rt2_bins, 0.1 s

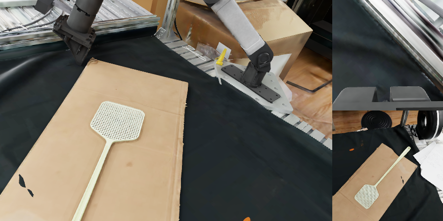R 424 -310 15, 27 -19 -94, -69 -73 -5, 0. Camera 797 283 445, -64 -46 -62, -70 67 23

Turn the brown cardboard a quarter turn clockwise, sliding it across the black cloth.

0 127 128 128 128 128 128 255
